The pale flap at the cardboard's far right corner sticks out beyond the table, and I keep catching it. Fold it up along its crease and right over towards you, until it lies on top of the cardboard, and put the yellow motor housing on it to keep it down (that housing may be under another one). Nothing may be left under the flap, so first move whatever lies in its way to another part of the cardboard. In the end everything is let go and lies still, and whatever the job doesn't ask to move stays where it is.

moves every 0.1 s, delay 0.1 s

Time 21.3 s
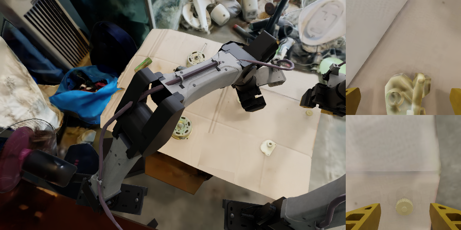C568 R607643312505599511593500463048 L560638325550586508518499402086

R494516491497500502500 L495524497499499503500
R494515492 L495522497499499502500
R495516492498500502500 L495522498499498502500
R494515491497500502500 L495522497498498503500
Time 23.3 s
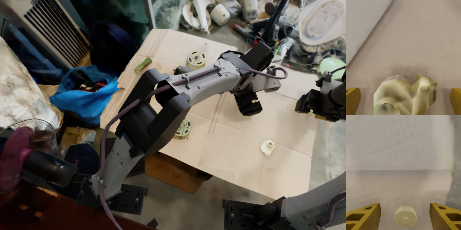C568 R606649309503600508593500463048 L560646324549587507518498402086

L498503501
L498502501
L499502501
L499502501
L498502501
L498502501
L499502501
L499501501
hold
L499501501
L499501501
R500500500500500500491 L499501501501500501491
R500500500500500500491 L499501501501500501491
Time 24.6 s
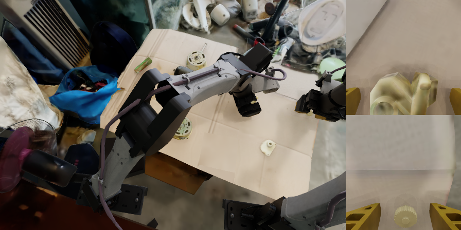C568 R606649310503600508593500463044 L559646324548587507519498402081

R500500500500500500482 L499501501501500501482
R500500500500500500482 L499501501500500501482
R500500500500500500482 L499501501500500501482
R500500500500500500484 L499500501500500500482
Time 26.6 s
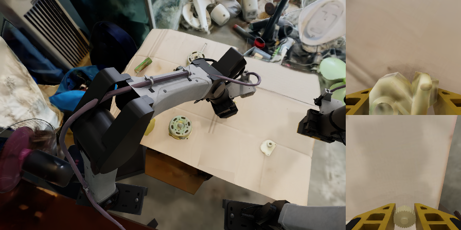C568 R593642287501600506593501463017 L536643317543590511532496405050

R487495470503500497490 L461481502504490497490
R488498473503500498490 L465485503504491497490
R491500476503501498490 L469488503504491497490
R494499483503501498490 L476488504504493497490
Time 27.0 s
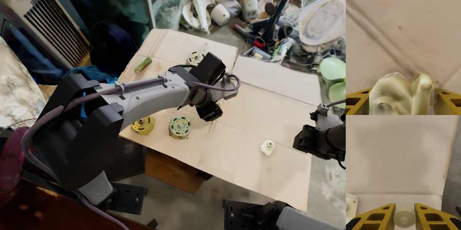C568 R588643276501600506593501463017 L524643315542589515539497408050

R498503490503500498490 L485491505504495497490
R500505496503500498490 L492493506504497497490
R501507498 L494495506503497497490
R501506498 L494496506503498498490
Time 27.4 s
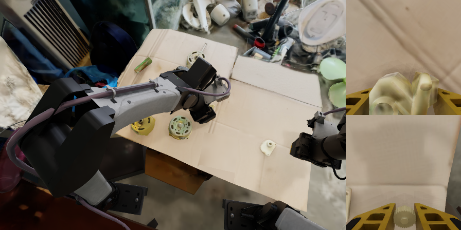C568 R587645274502600507593501463017 L521645315543589517541497409050

R501505498 L495496506503498498490
R500506498 L495498506503498498490
R500506498 L495499506502498498490
R500507498 L494500505
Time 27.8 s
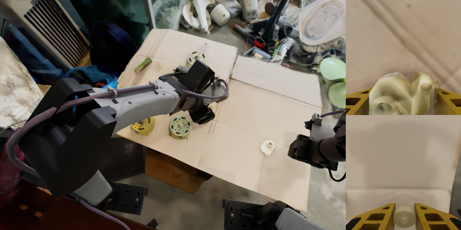C568 R587647274503600508593501463017 L521646315544588518542498409050

R500504498 L495499505
R501502498 L495498505
L496497505
L496497505
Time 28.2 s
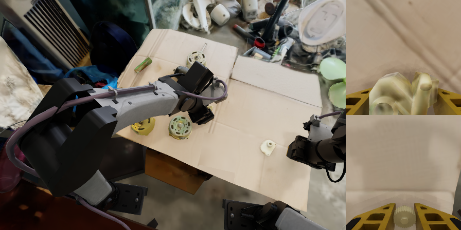C568 R587649273503600509593501463017 L520647315544588518542498409050

L496497505
L496497505
L496497505
L496497505
L496497505
L497497503
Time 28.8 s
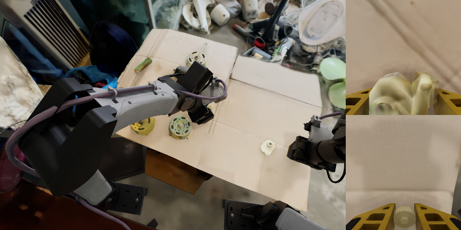C568 R587649273503600508593501463017 L520647316544588519543498410050

L498497502
L499497501
L500497501
L499497501
L499496501
L500496501
L499497501
L500496501
L500496501
L499496501
R500497500500500500540 L500494501501500500540
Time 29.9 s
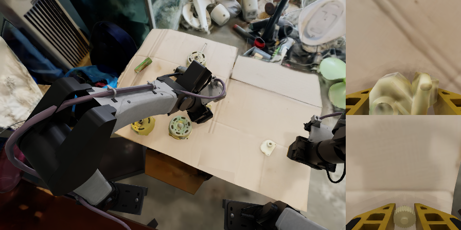C568 R587649273503600509593501463017 L519647316544588519543498410050

R500494500500500500540 L500492501501500500540
R500495500500500500540 L500491501501500500528
R500495501500500499539 L500491501501500499506
R501481501500500499530 L500476502
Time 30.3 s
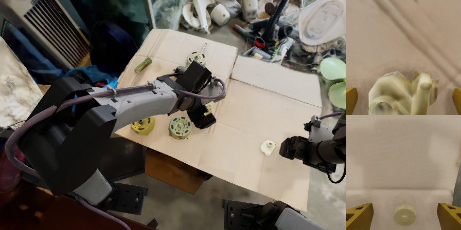C568 R587649273503600508593501463082 L519647316543588519543498410094

R501467501500500499511 L500461502
R510454513504500498500 L500439503503499498500
R521448525509499497500 L503420508507499495500
R528461533512498498500 L497432507508493494500
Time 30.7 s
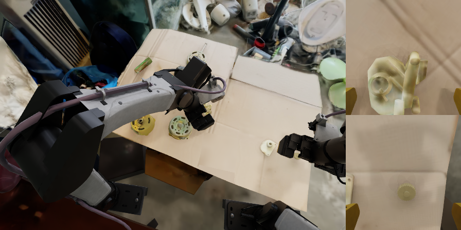C568 R587640272501600507593502463093 L516641313539591514544495410094

R530474536514496499500 L490453504507487495500
R524487531511495501500 L485474500504485497500
R525493533512495502500 L478488494501483500500
R527494536513495502500 L473493491500482501500
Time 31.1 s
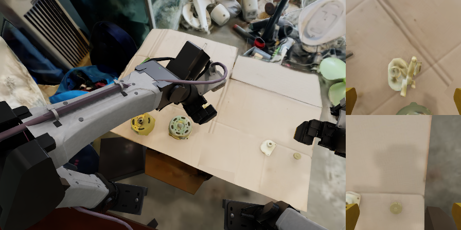C568 R596633281502598519593505464093 L514627314542588523552498414094

R529494537514495501500 L473492491501482500500
R528494538514494502500 L473491491502481499500
R529494539514494502500 L473491491502481499500
R528494539514494502500 L474492493502481500500
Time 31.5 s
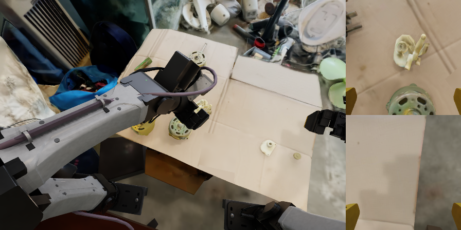C568 R605633291500595532594511469093 L506627310537588529565498424094

R528494539514494502500 L474492493502481500500
R529494539515494502500 L472493492502481500500
R528494538514495501500 L472494490502481500500
R528495538514495502500 L472494491502481500500
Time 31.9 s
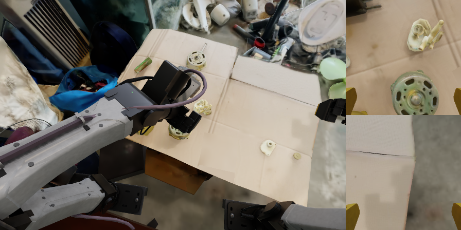C568 R615633302498589545595516474093 L498626307531588536578498437094

R528495539515494502500 L471495491501481500500
R529495538515495502500 L472495491501481500500
R528496538514494502500 L472495490502481500500
R528495539515494502500 L471495491502480501500
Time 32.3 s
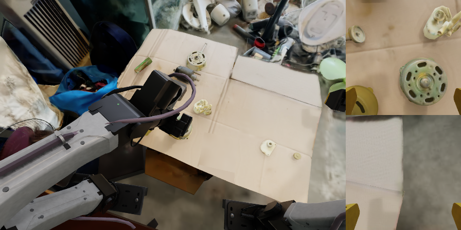C568 R624633312495582557596520480093 L490626304524588541587498452094

R528495538515495502500 L472496491502481501500
R527498537515495503500 L472496491502481500500
R528500538516494503500 L470497490502480500500
R526502535515494503500 L472497491502481501500
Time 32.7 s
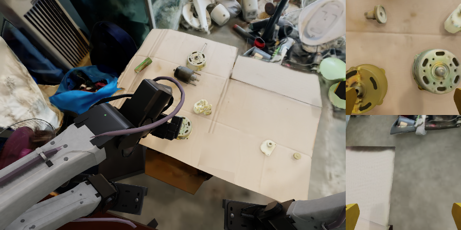C568 R634634323492573568597522487093 L482626300516588544595499468094

R523510532515494503500 L472499492502481501500
R521515530516494503500 L472501492502481501500
R518519528515495504500 L473502491502482501500
R509514518510496505500 L480499495503486500500
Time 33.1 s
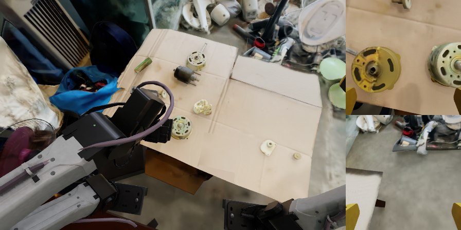C568 R643639334488560579597524497093 L473627296507588546599499487094

R505513514508497505500 L483500497503488501500
R506510513508497503500 L484501497502489501500
R507513512507498503500 L484503496502490502500
R505516509505498505500 L485502496502491501500
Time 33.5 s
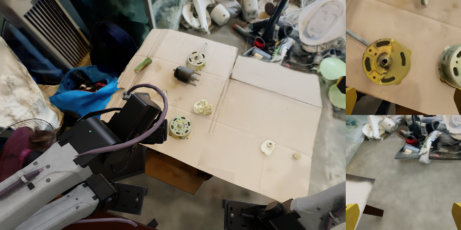C568 R645643337485554583597524502093 L470628295503588547600498497094

R504514508505499505500 L486501497502492501500
R505510508505499504500 L488500498502493502500
R504508507504499504500 L488500498501494502500
R504510507504499504500 L488501498501494502500
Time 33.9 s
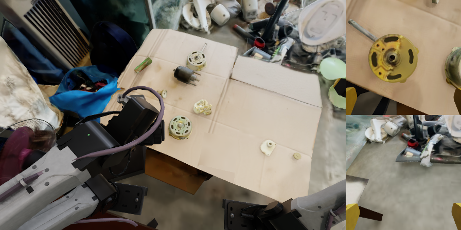C568 R646647338483550585597525504093 L468629294501588548600498502094

R504510507504499504500 L488501497501494502500
R504510507503499504500 L489500497502495502500
R503507506502500504500 L491499499502496502500
R503504505502500503500 L493498499502497502500
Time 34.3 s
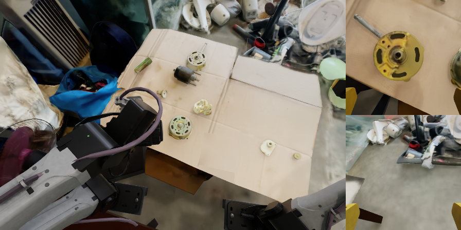C568 R646649339482548586596526506093 L466630293499588548600498506094

R503502504 L494498499501498502500
R502503504 L494498499501498502500
R502503504 L494498499
R502503504 L494498499
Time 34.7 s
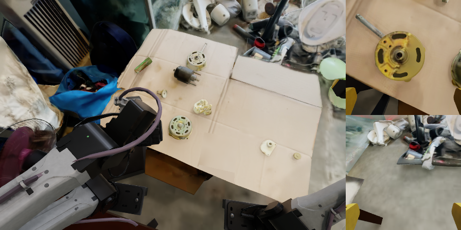C568 R646649339482547586596526506093 L466630293499588548600498507094

R502503504 L494498500
R502503504 L494498500
R502503503 L494498499
R501502502 L495498499
L495498499
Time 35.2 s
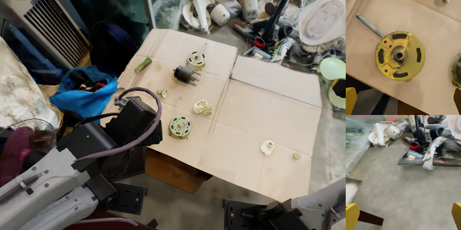C568 R647650340481547586596528506093 L466630293498588548600498507094

L495498499
L495498499
L495498499
L496497500
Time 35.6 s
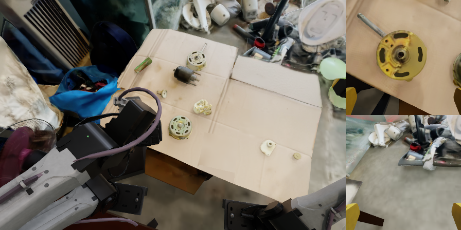C568 R647649340481546587596528506093 L465630293497588547600499507094

L497498501
L499498501
L499499500
hold
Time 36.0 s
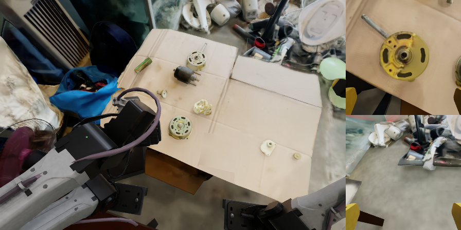C568 R647650340481546587596528506093 L464630293496588548600500508094

R500513501 L499511500
R500527502 L499522500
R499540501 L499529500
R496547499 L498530501
R496541498 L498527501
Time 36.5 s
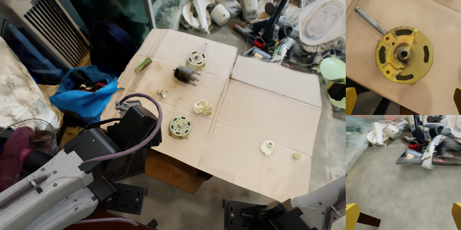C568 R647658341481546587596528506093 L464636293497587549600499508094

R493537494 L497523503
R491536490 L498520506
R488535486 L498517507
R478532489497500503500 L498513510499502501500
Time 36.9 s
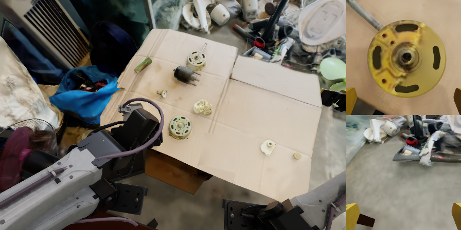C568 R647669340482545588596526507093 L464643295496587550599499510094

R473525494497500503500 L499509513498503501500
R473517499497500502500 L501507513498504501500
R476512501497500502500 L503505512498504500500
R476507505497500502500 L505501512499504499500
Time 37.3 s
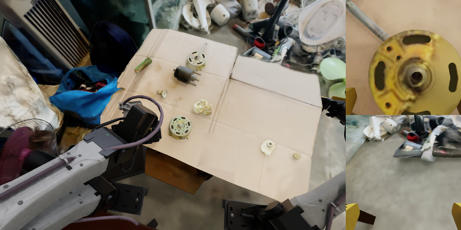C568 R643675338482544588596527506093 L462647299494587549599501511094

R479504506497500501500 L505499511499504499500
R483502505497501501500 L506497512500504499500
R486500504497501500500 L506495513501503498500
R487498504497501500500 L507494514501503498500
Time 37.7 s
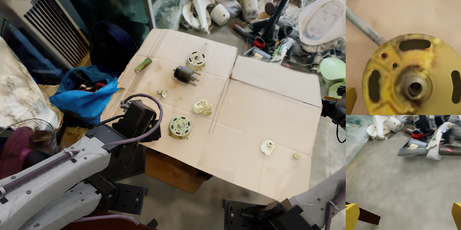C568 R638677339480544587596529507093 L461648300494588547599502510094

R486497505497501499500 L507494515501502498500
R489495505 L507494514502502498500
R491494504 L508493512502503498500
R495492503 L508493510502503498500
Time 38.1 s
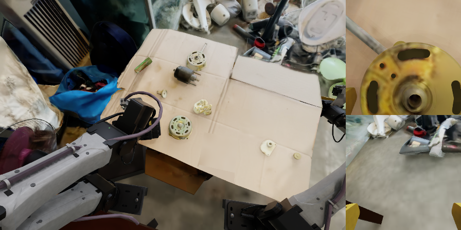C568 R635679340480545587595530507093 L461648302493588547599502510094

R496491502 L508493509502503498500
R497491502 L508493509501502497500
R497491503 L508493509501502497500
R497490503 L508493509502502497500
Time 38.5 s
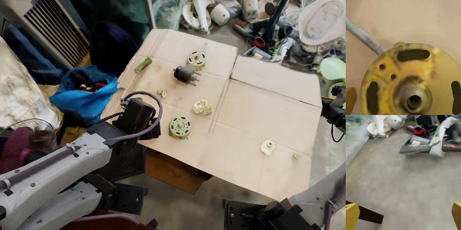C568 R635679340480546587595530506093 L461648302493588547599502510094

R497490503 L508493509502502498500
R497490503 L508494508501502498500
R497490503 L508494508501502498500
R497490503 L508494509502502498500
R498489504 L508493508502502497500
R500488504 L508493508502502498500
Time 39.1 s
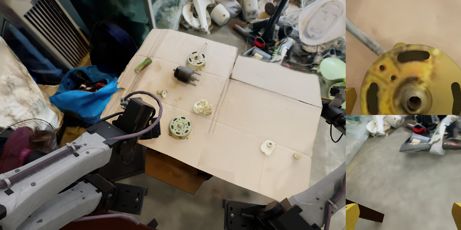C568 R634679340480547586595530505093 L461648302493588547599502510094

R502491502 L508493508502502498500
R501497500 L508493508502502497500
L508493508502502498500
R500501499 L508493508502502498500
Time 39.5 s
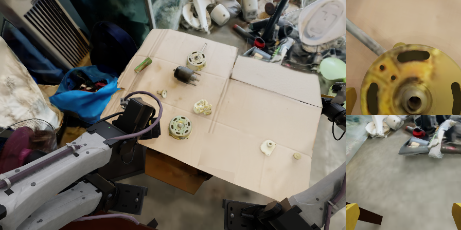C568 R634676341481547586596528505093 L461648302493588547599502510094

R500501499 L508493508502502497500
L508493509502502497500
L508493508502502498500
L508493508502502498500
L508493508502502498500
R502489503 L509492511502502498491
R504478507 L510490514502502497491
R507465511 L508491512501502498482
R509454516 L507494508501502498482
R510448516502499497500 L505496505500502498482
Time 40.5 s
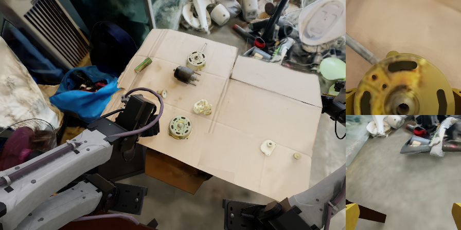C568 R634672341480549585595531504093 L462647304494587548600501510079

R508444514503499497500 L505496505500502498482
R507454513504498496500 L505496505500502498491
R502450507503497496500 L505481505500502499491
R497447500501495498500 L505465505500502498491
